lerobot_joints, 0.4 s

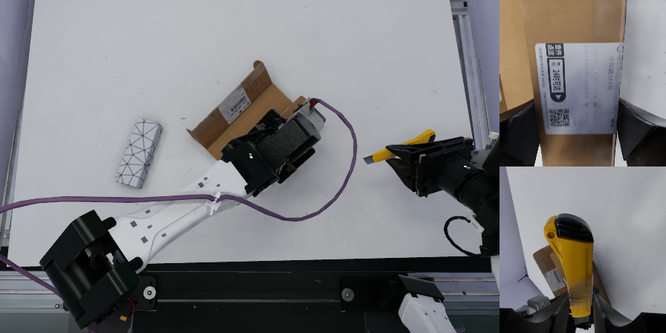R joints -12 61 51 -43 -20 68, 281 -273 168, 62 19 -76, -73 -21 -65, 22. L joints -54 117 86 -28 -13 -2, 319 -49 52, 52 -26 -82, -67 -72 -19, 70. Camera 144 0 749, 19 0 -98, 0 -100 0
{"right_j1.pos": -11.7, "right_j2.pos": 61.0, "right_j3.pos": 50.7, "right_j4.pos": -43.0, "right_j5.pos": -19.8, "right_j6.pos": 68.4, "right_grip.pos": 24, "left_j1.pos": -54.1, "left_j2.pos": 116.7, "left_j3.pos": 86.0, "left_j4.pos": -28.1, "left_j5.pos": -13.3, "left_j6.pos": -2.3, "left_grip.pos": 73}

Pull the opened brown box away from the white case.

{"right_j1.pos": -11.7, "right_j2.pos": 61.0, "right_j3.pos": 50.7, "right_j4.pos": -43.0, "right_j5.pos": -19.8, "right_j6.pos": 68.4, "right_grip.pos": 18, "left_j1.pos": -54.1, "left_j2.pos": 116.7, "left_j3.pos": 86.0, "left_j4.pos": -28.1, "left_j5.pos": -13.5, "left_j6.pos": -2.3, "left_grip.pos": 69}
